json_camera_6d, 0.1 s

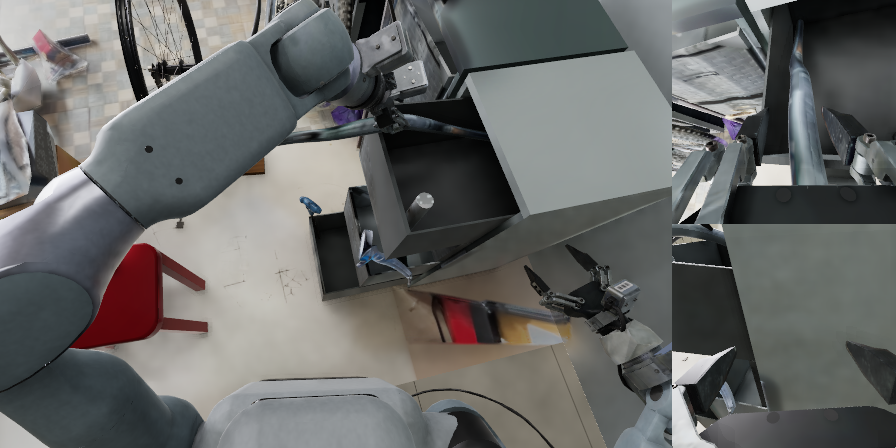R 408 61 656, -41 -73 55, 91 -37 18, 101. L 125 -207 625, 52 -7 85, 23 97 -7, 49. Camera 1300, 6 -33 -94
{"right": {"position": [0.408, 0.061, 0.656], "rotation": [-0.070, -0.574, -0.816, 0.911, -0.369, 0.182], "gripper": 0.101}, "left": {"position": [0.125, -0.207, 0.625], "rotation": [0.819, -0.232, -0.524, 0.231, 0.971, -0.068], "gripper": 0.049}}

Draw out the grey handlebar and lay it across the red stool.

{"right": {"position": [0.408, 0.061, 0.656], "rotation": [-0.070, -0.574, -0.816, 0.911, -0.369, 0.182], "gripper": 0.101}, "left": {"position": [0.138, -0.202, 0.650], "rotation": [0.815, -0.236, -0.528, 0.233, 0.970, -0.074], "gripper": 0.048}}
